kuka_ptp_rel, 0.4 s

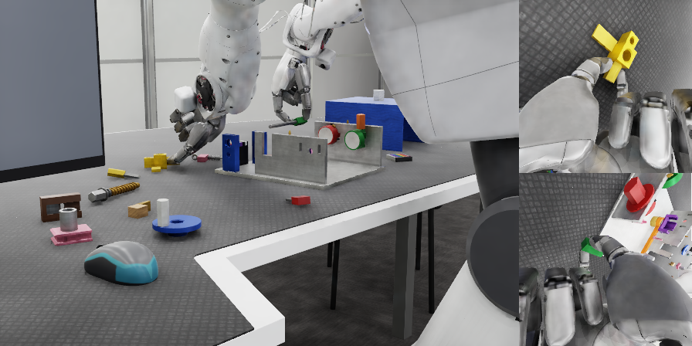R joints 102 -21 -47 48 -65 34 14, 523 -204 82, -50 -4 -87, -86 -6 50, 12, tips -47 -86 192, -46 -107 193, -28 -79 94, -8 -80 88, 11 -86 81. L joints 88 -5 -46 47 -126 8 -17, 619 106 16, 50 58 -64, 75 -66 -1, 13, tips -45 88 187, -46 111 189, -26 85 90, -5 87 85, 13 92 75. Camera -397 926 251, 67 -72 -20, -73 -68 0

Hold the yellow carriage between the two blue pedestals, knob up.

R: PTP_REL {A1 1.57, A2 -1.69, A3 0.41, A4 4.02, A5 0.82, A6 -0.92, A7 -3.02}
R: GRIP(0.4)
L: PTP_REL {A1 1.11, A2 -0.61, A3 -0.02, A4 1.80, A5 0.01, A6 0.54, A7 -0.37}
L: GRIP(2.4)
